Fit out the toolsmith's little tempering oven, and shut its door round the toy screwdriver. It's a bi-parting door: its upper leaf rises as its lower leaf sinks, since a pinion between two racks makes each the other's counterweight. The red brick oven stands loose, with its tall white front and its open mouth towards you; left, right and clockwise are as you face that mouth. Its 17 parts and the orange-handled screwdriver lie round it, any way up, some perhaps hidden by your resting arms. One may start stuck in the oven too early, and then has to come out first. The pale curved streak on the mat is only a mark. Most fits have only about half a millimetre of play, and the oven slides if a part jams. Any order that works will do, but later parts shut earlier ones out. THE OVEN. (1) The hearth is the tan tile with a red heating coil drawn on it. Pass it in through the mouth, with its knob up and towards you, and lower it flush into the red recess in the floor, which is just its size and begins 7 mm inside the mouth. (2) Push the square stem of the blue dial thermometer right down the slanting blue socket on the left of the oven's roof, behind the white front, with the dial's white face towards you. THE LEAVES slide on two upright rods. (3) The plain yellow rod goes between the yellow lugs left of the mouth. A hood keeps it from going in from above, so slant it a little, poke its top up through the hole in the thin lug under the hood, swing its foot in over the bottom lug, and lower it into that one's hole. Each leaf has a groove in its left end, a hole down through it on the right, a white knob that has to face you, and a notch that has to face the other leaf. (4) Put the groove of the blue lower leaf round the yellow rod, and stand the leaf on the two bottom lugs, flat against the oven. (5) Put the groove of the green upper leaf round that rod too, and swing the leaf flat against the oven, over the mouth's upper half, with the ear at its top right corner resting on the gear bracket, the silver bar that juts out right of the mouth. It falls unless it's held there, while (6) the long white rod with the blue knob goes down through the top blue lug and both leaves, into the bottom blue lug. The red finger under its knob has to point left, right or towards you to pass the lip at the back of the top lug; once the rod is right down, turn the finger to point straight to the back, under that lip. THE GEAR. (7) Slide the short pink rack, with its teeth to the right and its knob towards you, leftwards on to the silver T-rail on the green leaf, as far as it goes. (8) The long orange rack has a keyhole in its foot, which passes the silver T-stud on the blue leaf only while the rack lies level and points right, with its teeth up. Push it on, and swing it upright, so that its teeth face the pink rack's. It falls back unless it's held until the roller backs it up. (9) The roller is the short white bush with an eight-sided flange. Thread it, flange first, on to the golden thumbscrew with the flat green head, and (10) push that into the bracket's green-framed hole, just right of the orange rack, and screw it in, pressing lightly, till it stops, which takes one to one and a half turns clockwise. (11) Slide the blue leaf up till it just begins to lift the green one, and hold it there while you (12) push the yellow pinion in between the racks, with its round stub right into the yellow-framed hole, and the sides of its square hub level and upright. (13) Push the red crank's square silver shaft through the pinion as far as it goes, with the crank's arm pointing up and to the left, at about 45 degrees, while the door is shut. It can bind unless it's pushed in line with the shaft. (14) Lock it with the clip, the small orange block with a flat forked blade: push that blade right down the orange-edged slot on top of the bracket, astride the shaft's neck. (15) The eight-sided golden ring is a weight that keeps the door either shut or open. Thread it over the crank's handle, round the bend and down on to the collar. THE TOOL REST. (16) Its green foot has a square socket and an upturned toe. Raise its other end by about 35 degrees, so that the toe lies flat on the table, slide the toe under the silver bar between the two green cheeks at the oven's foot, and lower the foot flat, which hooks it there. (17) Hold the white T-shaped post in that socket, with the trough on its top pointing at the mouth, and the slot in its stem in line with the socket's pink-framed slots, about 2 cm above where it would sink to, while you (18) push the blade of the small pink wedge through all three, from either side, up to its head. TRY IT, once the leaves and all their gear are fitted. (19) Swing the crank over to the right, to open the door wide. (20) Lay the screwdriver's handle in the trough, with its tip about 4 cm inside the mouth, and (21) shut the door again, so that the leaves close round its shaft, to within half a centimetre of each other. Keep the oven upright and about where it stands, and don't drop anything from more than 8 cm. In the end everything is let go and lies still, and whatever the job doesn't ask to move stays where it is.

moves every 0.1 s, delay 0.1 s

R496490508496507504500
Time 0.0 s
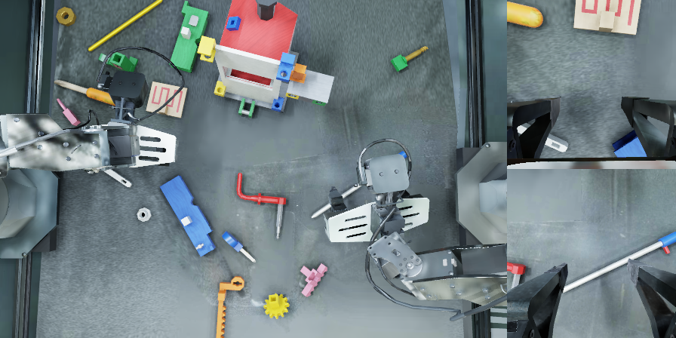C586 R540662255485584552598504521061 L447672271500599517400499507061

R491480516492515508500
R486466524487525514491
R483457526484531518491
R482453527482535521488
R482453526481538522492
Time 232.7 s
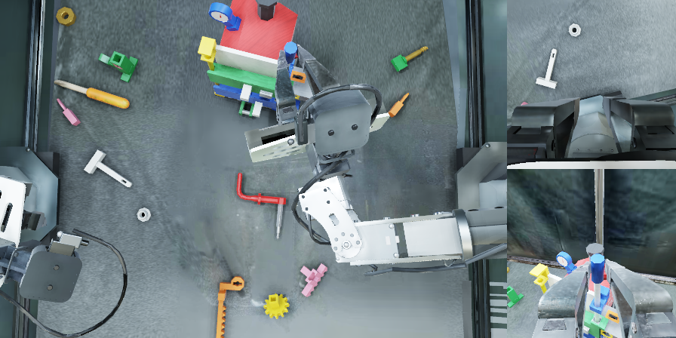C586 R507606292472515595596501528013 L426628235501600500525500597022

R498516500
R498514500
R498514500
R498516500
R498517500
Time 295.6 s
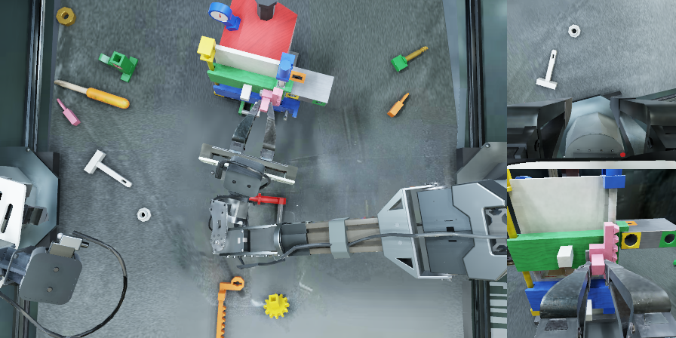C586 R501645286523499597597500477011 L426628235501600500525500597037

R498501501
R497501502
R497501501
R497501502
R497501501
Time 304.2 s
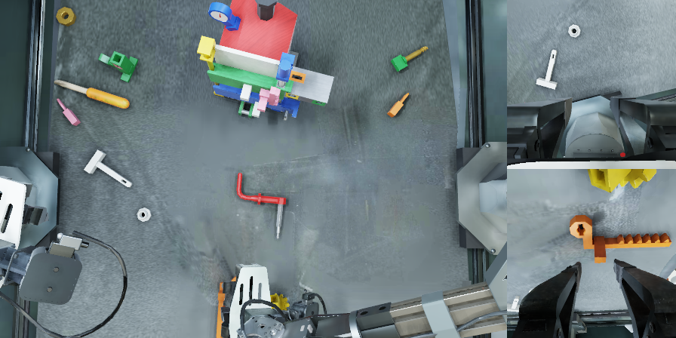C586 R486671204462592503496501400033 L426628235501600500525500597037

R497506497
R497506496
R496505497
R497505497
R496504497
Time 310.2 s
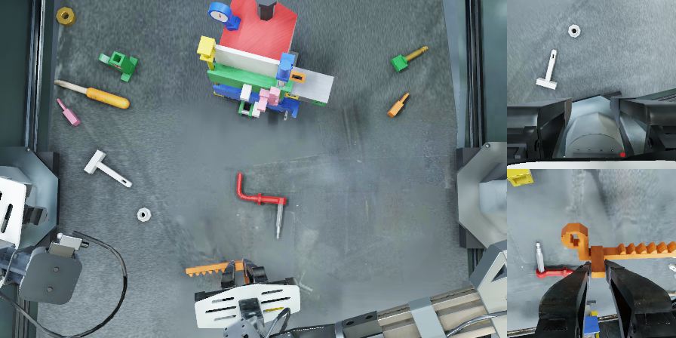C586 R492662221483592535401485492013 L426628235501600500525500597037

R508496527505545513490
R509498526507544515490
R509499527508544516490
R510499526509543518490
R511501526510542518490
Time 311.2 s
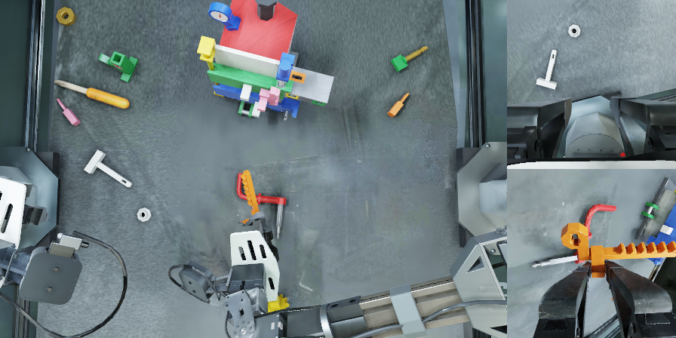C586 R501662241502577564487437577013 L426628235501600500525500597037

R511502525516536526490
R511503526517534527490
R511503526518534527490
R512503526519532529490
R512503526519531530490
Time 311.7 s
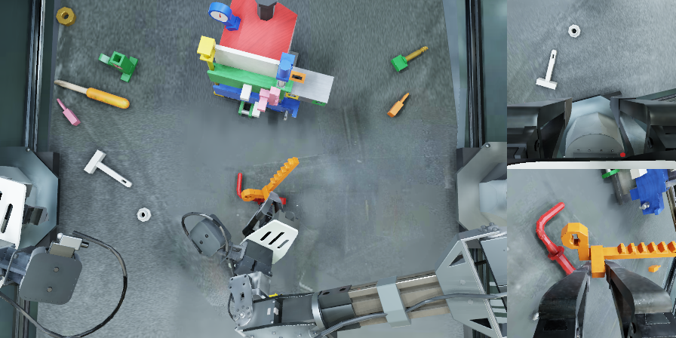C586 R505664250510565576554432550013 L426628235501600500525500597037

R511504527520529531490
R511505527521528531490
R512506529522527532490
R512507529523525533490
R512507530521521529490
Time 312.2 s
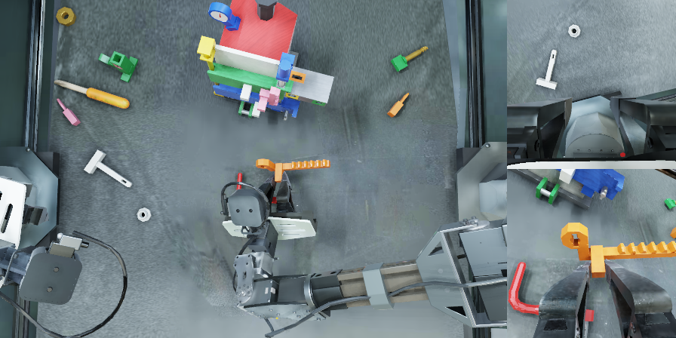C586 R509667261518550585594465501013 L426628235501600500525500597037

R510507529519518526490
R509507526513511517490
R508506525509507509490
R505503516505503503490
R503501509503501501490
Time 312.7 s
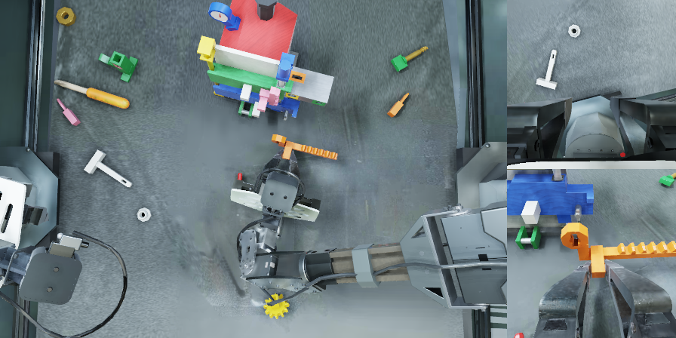C586 R513671271522540589597497477012 L426628235501600500525500597037

R502500504
R502499503
R501498502
R501498502
R501498502
R501498502
R501498502
R501498502
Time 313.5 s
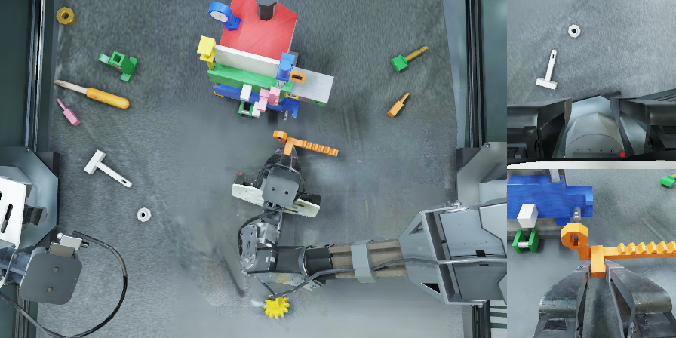C586 R513671272522540589597498477012 L426628234501600500525500597037

R500498501
hold
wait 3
R501500502
R502502504
R501502505
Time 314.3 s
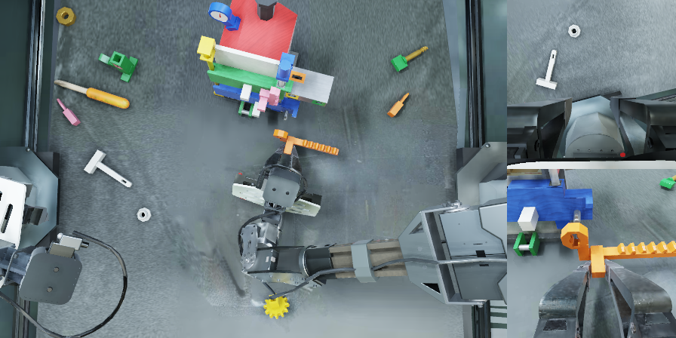C586 R513671273522538590597498477012 L426628234501600500525500597037

R501502504
R501502505
R502503505
R502503507
R502502505
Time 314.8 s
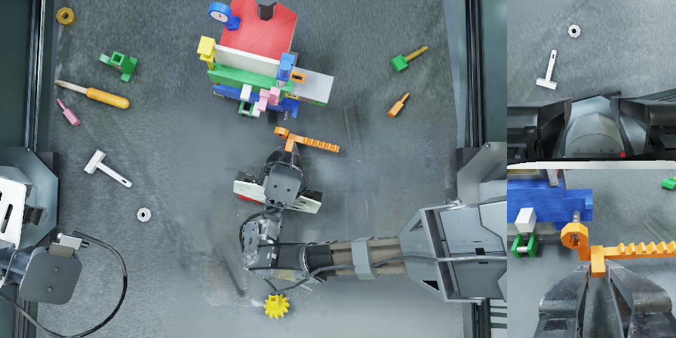C586 R514672274522538590597498477012 L426628234501600500525500597037

R501502505
R501502506
R502503506
R502502505
R501501504
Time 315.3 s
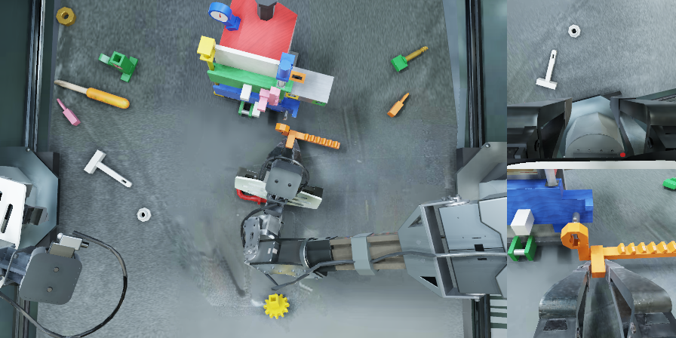C586 R514673276522538590597498477012 L426628234501600500525500597037

R500501502
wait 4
R500500502
R501500503
R501500503
R501500503
R500499502
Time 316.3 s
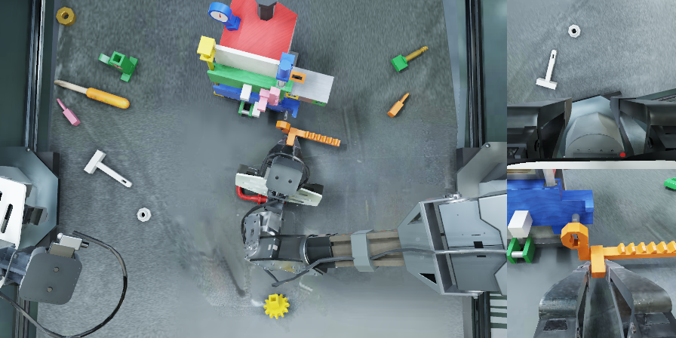C586 R514673277522538590597498476012 L426628234501600500525500597037

R501499502
R501499502
R501499502
R501498503
R501498502
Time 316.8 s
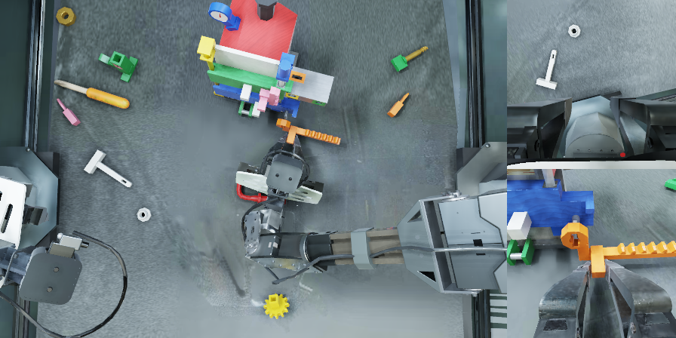C586 R515673278523538590597498476012 L426628234501600500525500597037

R501498502
R501498502
R501497503
R501497503
R501497505
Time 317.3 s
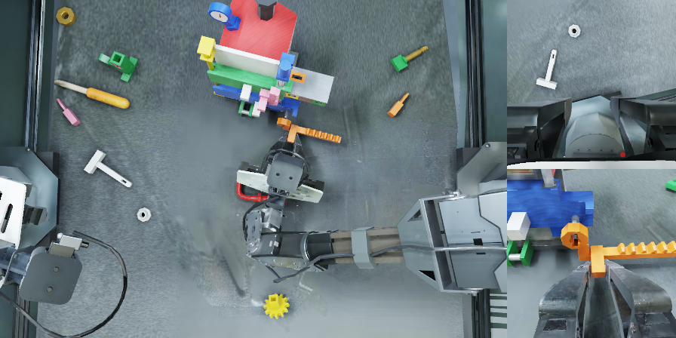C586 R515674279522538590597498477012 L426628235501600500525500597037

R501497506
R502497507
R500500500500500500490
hold
hold
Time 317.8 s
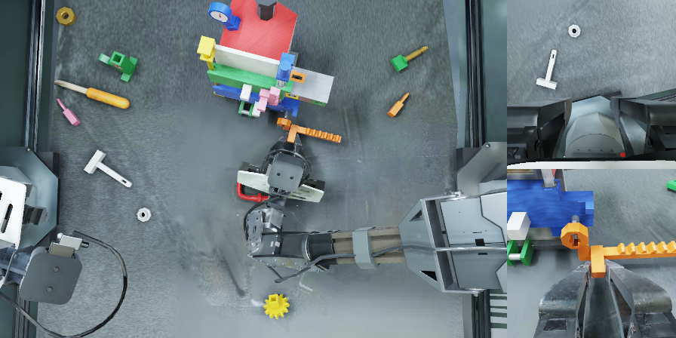C586 R515674279522538590597498478012 L426628235501600500525500597037

hold
R500500499
R499500497
R499500495
R498500494
R498500492
R498499492
R497500490
R496500489
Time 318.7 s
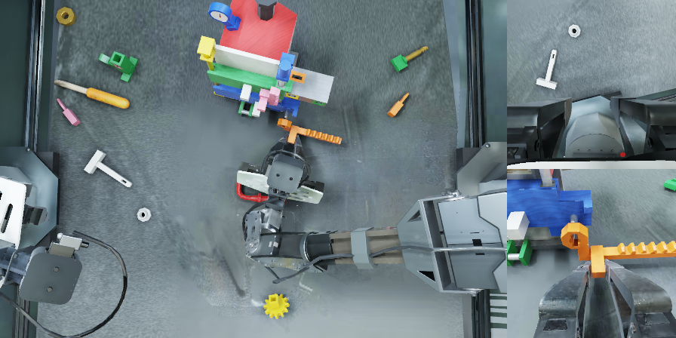C586 R515674278523538590597498476012 L426628235501600500525500597037

R496500489
R497499492
R498499493
R498500494
R498500494
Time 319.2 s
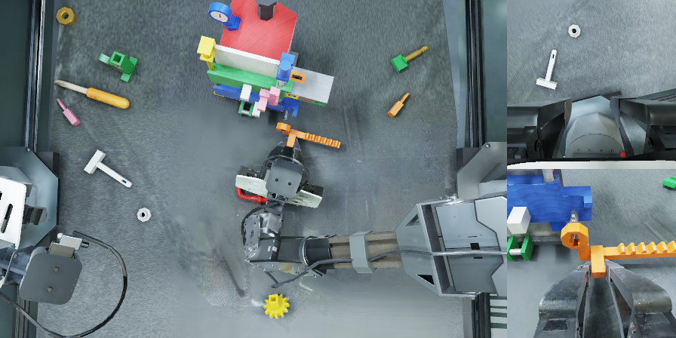C586 R514674276523538590597498476012 L426628235501600500525500597037

R498499495
R498499495
R498499495
R498499495
R498499495
R498499495
R498500495
R498500495
R498499495
R498499495
R498500495
R498500495
R498500495
R498499495
R498499495
R498499495
R498499496
R498499497
R499499497
R499500497
R499500496
R499499497
R499500497
R500500498
R500499499
R500498502500500500490
R500498501
R500498503499501501490
R502498505
R501497504
R501497504
R501496503
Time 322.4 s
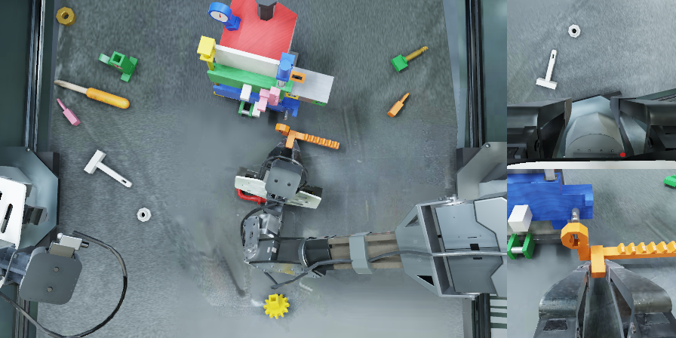C586 R514674276523538590597498476012 L426628235501600500525500597037

R501496503
R501496503
R501496502
R501496502
R501496502
R501496502
R500497502
R500497501
R500497501
R501497501
R501497502
R500497502
R500497501
R500497501
R500497501
R500497501
R501498501
R501498501
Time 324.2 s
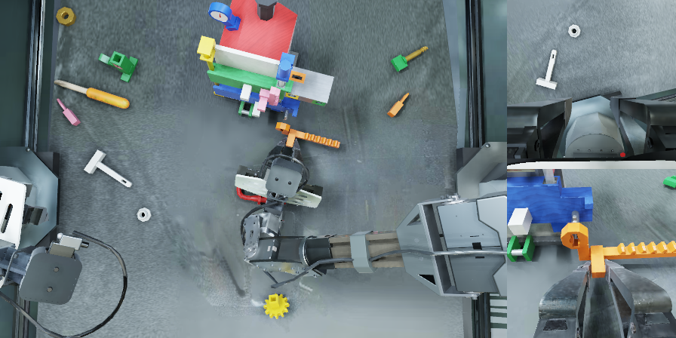C586 R514673276523539589597499476012 L426628235501600500525500597037

R500498501
R500498501
R500498501
R500498501
hold
R500498502499500500490
R501499503497500500490
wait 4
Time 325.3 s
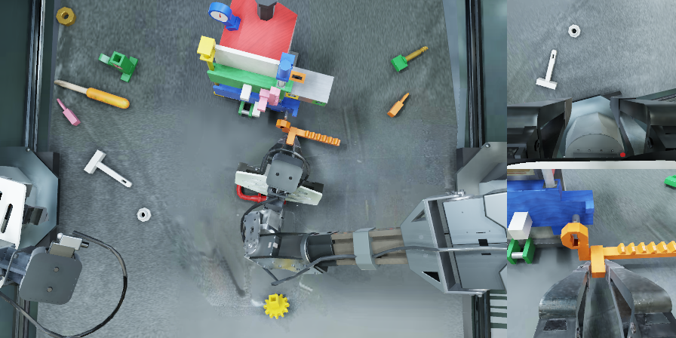C586 R514673277523541588597498476012 L426628235501600500525500597037

hold
R500500500
R500499501
R501499502
R501500502
R501500503
R500500503
R500499504
R500499504
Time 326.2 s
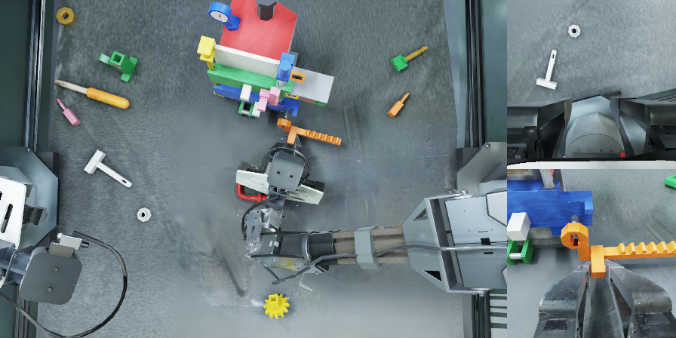C586 R515673278523541588597498476012 L426628235501600500525500597037

R500500504
R500500504
R500499503
R501500504
R501500505
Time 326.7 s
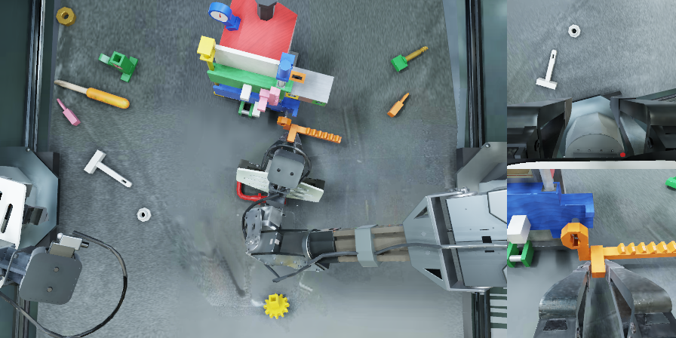C586 R515673279522541588597498476012 L426628235501600500525500597037

R501500506
R502500507
R501500506
R501500506
R501500506
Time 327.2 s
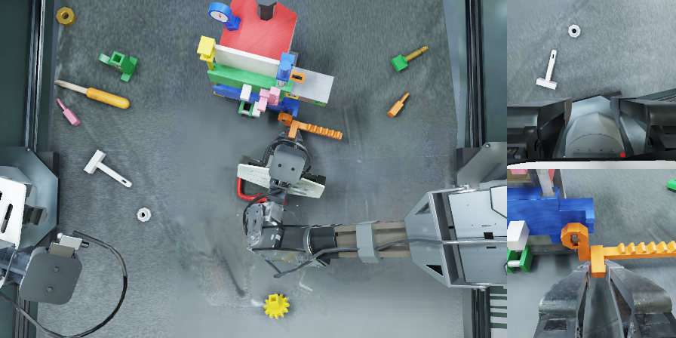C586 R515673281523541588597498476012 L426628235501600500525500597037

R502500506
R501500505
R501501506
R501501505
R501499504
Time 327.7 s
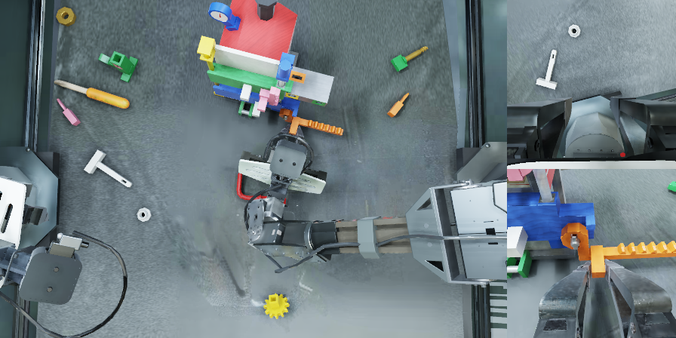C586 R516673282523541588597498476012 L426628235501600500525500597037

R500499504
R501500503
R501500504
R501500503
R501500503
R501500503
R501500504
R501500503
R501500503
R501500503
R500500503
R501500503
R500500503
R501500503
R501500503
R501500503
R500500503
R501500503
R501500503
R500500502
R501500503
R501500503
R500500502
R501500503
R499501503502501505490
R498502503503501511490
R497502503504500514490
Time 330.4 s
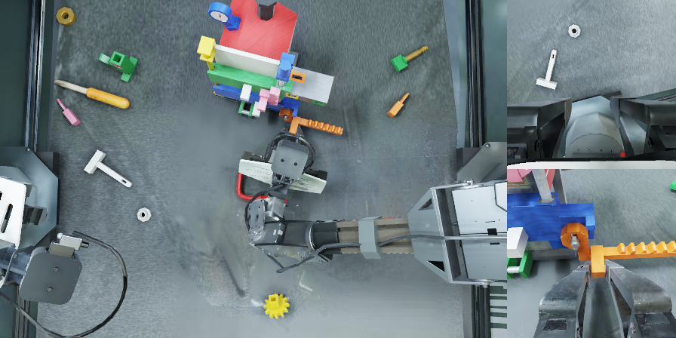C586 R515673283521541589597501477012 L426628235501600500525500597037

R496502501504500515490
R497501501502500510490
R499500501501500505490
hold
hold
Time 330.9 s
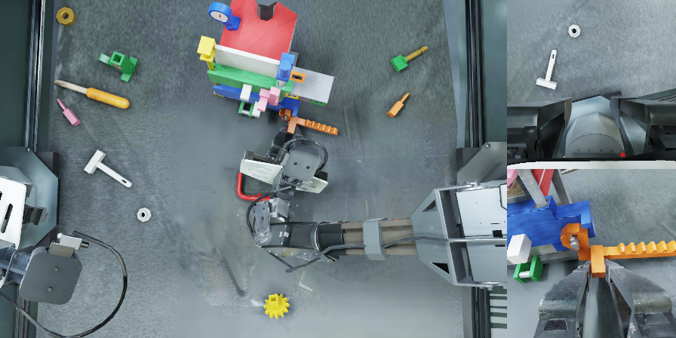C586 R514674283515541590596517477012 L426628235501600500525500597037

hold
hold
R500500501500500500514
R500500501500500500511
R500500500500500500508
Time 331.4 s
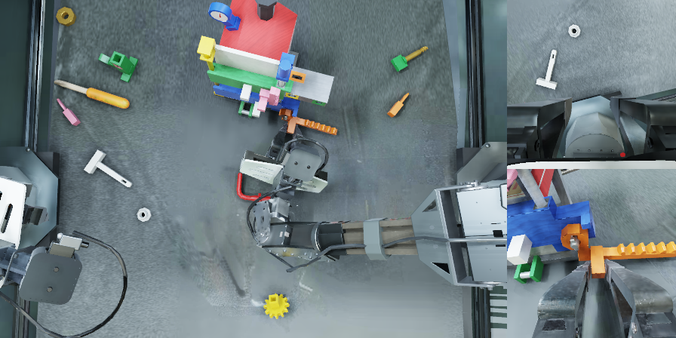C586 R514674283515541590596517477017 L426628235501600500525500597037

R500500497
R500501497
R500501497
R498497488
R496493479
R496489469
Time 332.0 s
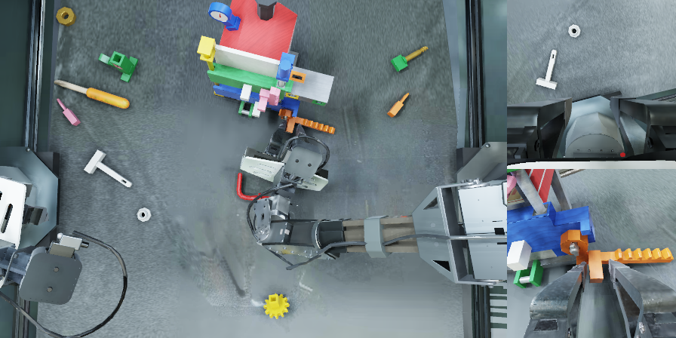C586 R515673284516540590595517476022 L426628235501600500525500597037

R495487462
R512487463499497500506
R531488469499497500506
R551492485499498500510
R562495498498499500507
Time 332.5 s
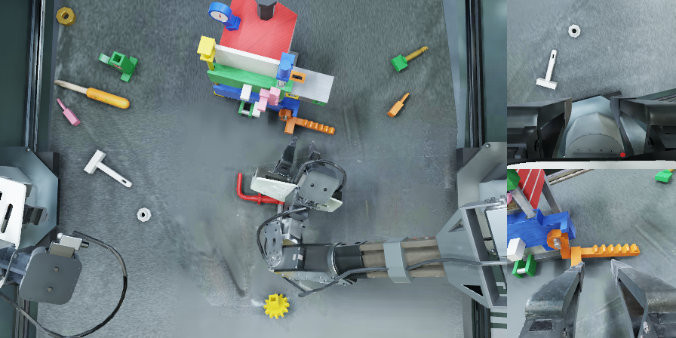C586 R522667275516540590595518475028 L426628235501600500525500597037

R566499511492502502510
R565500517487506504507
R561499526481511508510
R560499533476515510507
R551498540471519513509
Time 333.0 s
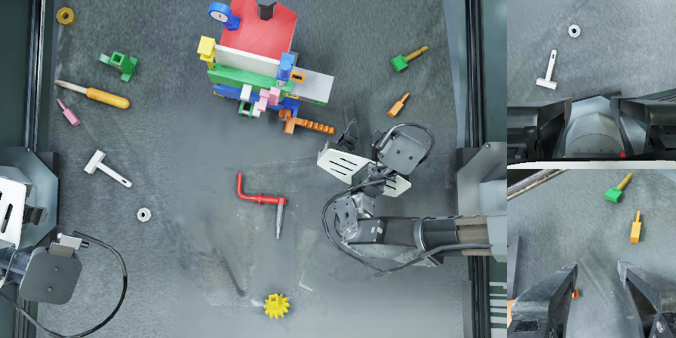C586 R549664284520556580590522463042 L426628235501600500525500597037

R543497544468521515506
R530497546466522516500
R518497547466522518500
R504506542468521518500
R494514537471520518500
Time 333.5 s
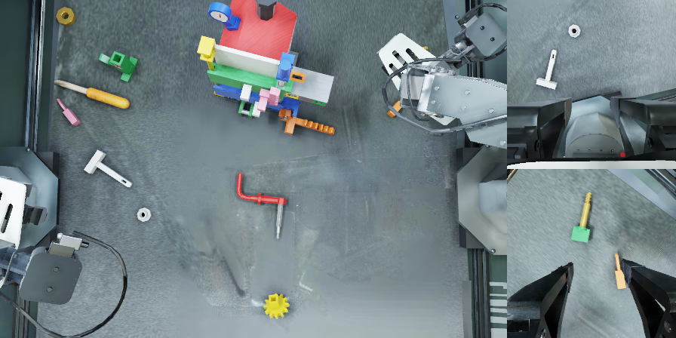C586 R566661306524590536568511427049 L426628235501600500525500597037

R491525523479513512500
R491532512487508508500
R489524502494502504500
R489514499497499502500
R490507498498498501500
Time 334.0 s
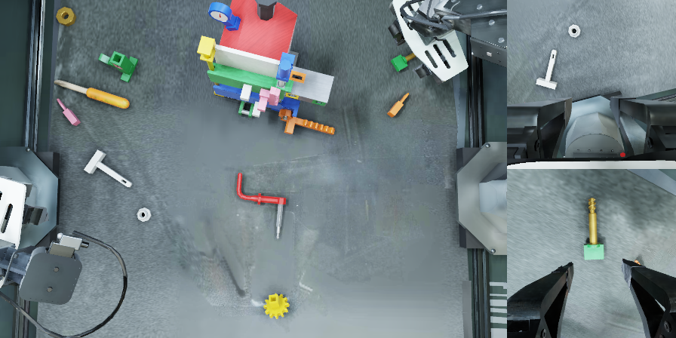C586 R567668315516598511552501415049 L426628235501600500525500597037

R491506498498497501500
R490506499499497501500
R491506499
R492506498
R492506498
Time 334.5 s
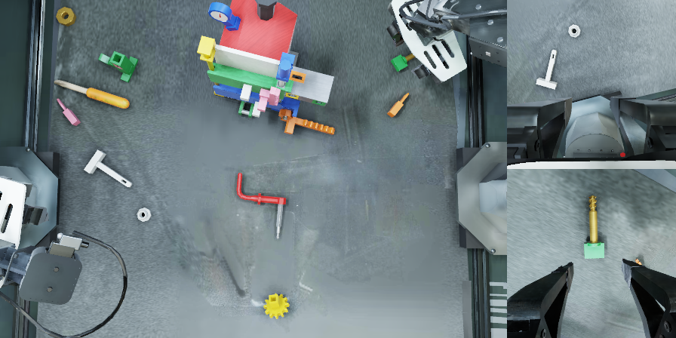C586 R567668315515598510553501415049 L426628235501600500525500597037

R492506498
R492505498
R492505498
R493504499
R493504499
R493504498
R493503499
R492503499
R494503499
R493503498
R493503498
R493503499
R493503499
R493503498
R494503499
R493503498
R494503499
R494506499
R495510499
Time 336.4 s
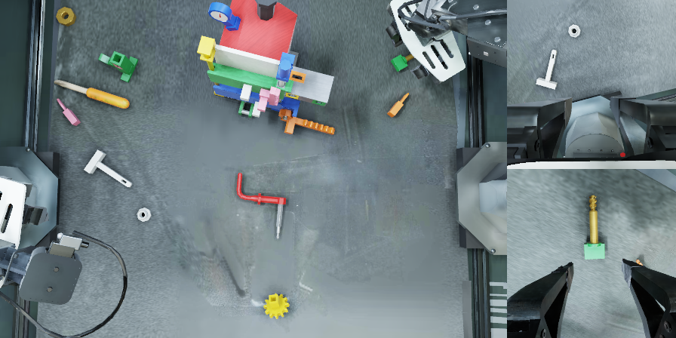C586 R567669315515598510553501415049 L426628235501600500525500597037

R495511499
R497512498
R498513497
R498511497
R499511497
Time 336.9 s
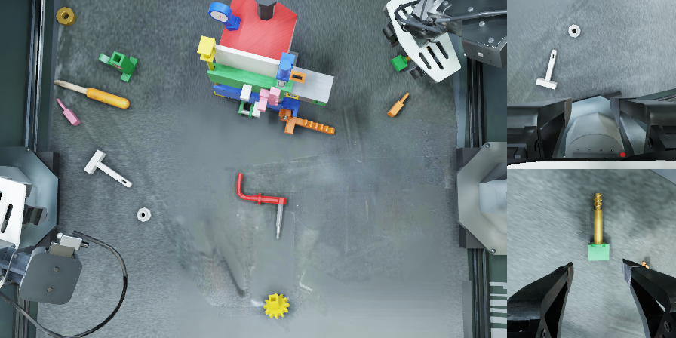C586 R566672316514598511554502416049 L426628235501600500525500597037

R499511497
R500511497498500499500
R500511497
R499511497
R499511497
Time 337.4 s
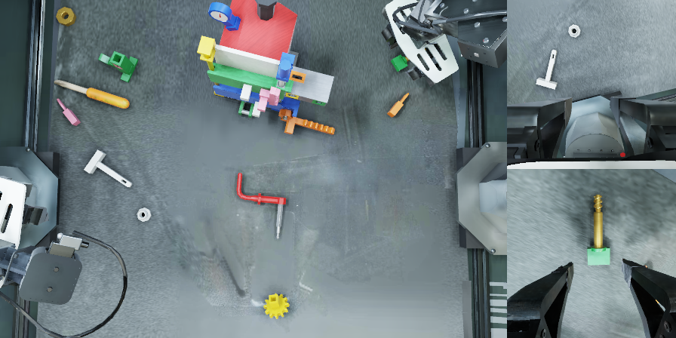C586 R566674316514598510554501416049 L426628235501600500525500597037

R499511497
R500511497
R500511497
R499511496
R499510496
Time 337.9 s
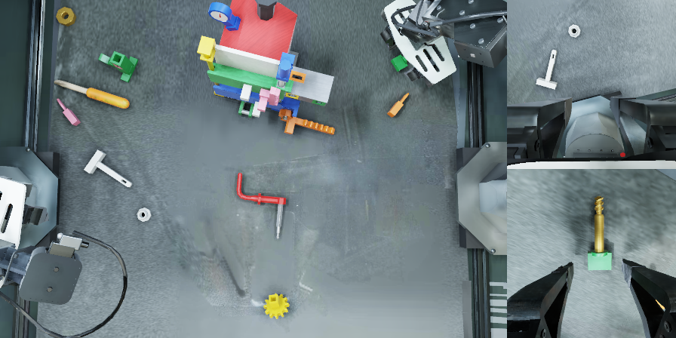C586 R567676316514598510554501416049 L426628235501600500525500597037

R499508496
R498506497
R498505497
R499506496
R498505497
R498505497
R498505497
R498505497
R498505497
R498505497
R498505497
R498505497
R498505496
R498505497
R498505497
R498505497
R498505497
R498505497
R498504497
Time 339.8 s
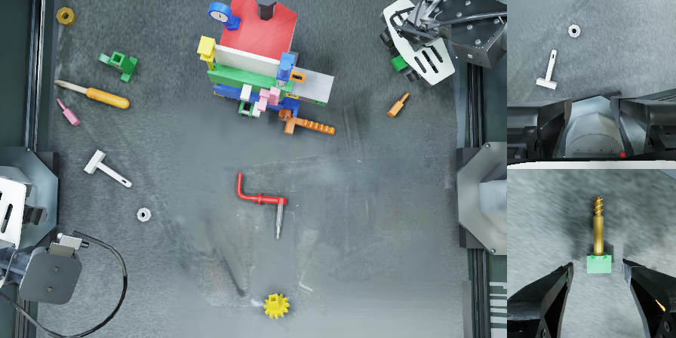C586 R567677316515598510554500416049 L426628235501600500525500597037

R498503497
R498503497
R498503497
R498503497
R498503497
R498503498
R498502498
R498502498
R498503497
R498504497
R498504497
R497505497
R497505496
R497505495
